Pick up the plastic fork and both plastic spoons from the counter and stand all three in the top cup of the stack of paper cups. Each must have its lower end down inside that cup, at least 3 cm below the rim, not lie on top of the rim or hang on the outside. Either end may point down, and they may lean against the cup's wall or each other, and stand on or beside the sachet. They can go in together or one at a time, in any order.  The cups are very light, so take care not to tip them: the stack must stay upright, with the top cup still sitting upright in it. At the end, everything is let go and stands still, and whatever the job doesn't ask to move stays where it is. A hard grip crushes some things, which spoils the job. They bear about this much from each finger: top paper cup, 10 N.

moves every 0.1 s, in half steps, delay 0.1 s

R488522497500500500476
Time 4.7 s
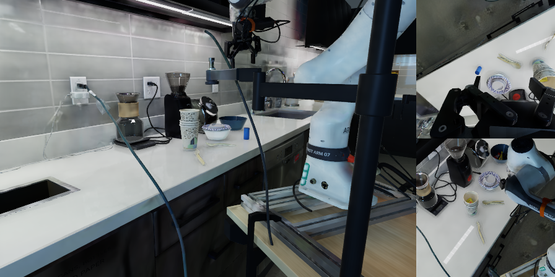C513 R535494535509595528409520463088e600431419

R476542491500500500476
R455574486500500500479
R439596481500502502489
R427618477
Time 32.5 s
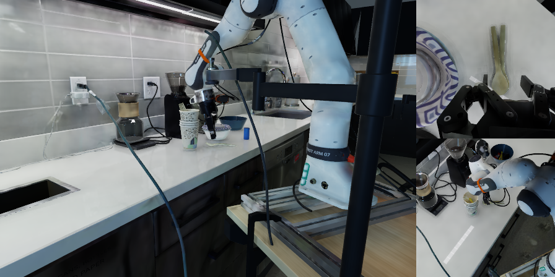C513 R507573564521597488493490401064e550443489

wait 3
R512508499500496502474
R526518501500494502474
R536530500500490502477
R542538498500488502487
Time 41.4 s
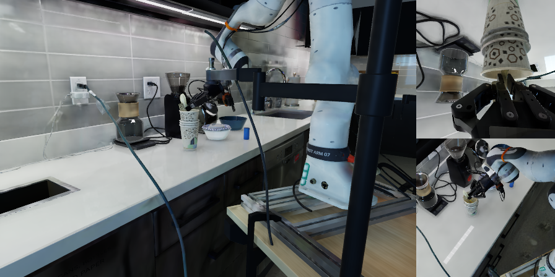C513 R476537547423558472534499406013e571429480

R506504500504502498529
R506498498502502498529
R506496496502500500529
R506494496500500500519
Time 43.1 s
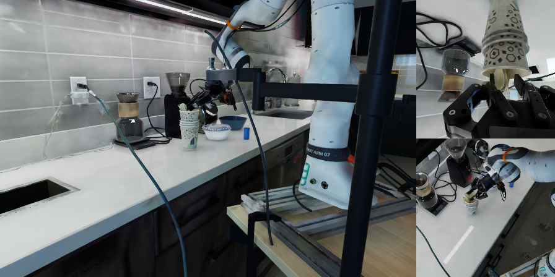C513 R479535548423559474533502406042e574428479

R571404517496500500540
R575392512494500500540
R566404507492500500540
R556416501492498500534
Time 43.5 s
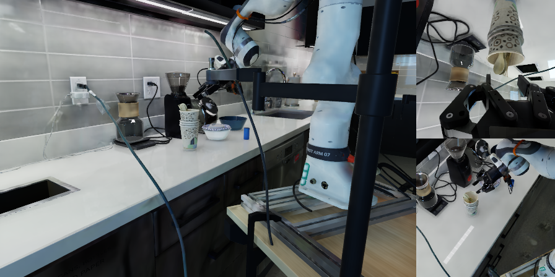C513 R488523553423559476532504405059e581425475

R534448494492498498525
R518476491492498498516
R508494490492498496507
R503504488492498496500
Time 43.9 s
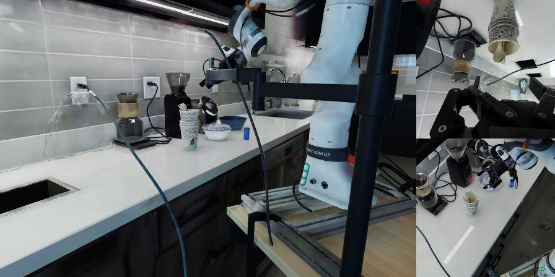C513 R493514554422559477532505405089e586424470

R504504490492498496500
R502502492492498496500
R502500494494498498500
hold
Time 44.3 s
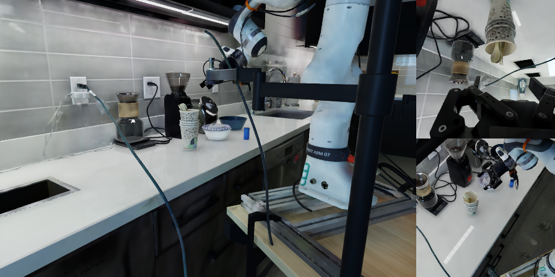C513 R493515553423559475532502405088e587424470

hold
R498498504
R496498504
R494498504
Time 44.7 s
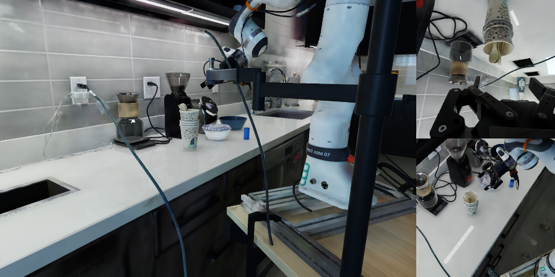C513 R494515552423559474532501405088e587424470

R496498504
R496500504
R498502504
R500504504
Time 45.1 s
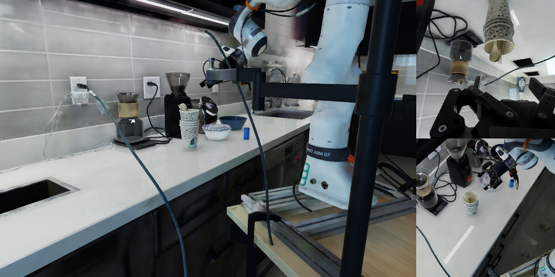C513 R493514552423559474533501405088e587424470

R500504502
hold
hold
hold
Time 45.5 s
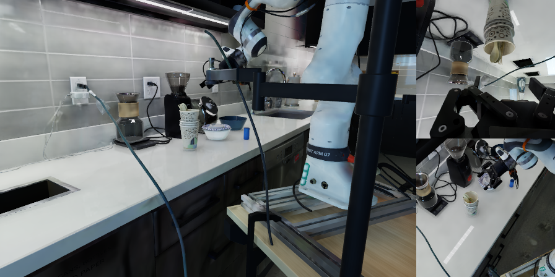C513 R493514553423559474532501405088e586424471

hold
hold
hold
hold
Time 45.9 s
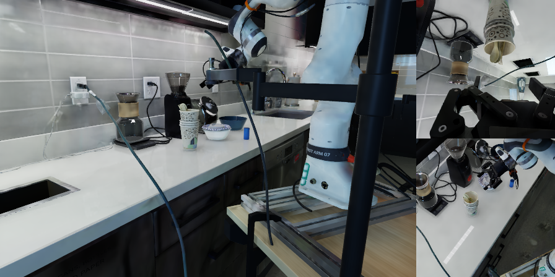C513 R493514553423559474533501405088e586424471

hold
hold
hold
hold
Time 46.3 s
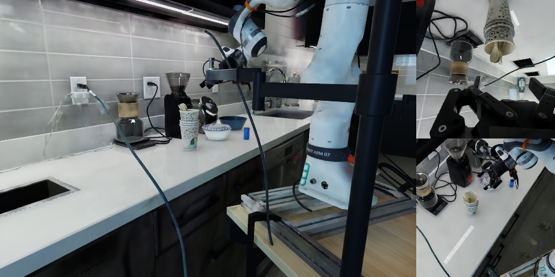C513 R493514553423559474533501405088e586424471

hold
hold
hold
hold
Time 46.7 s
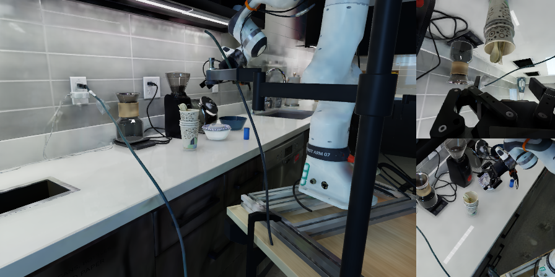C513 R493514553423559474533501405088e586424471

done
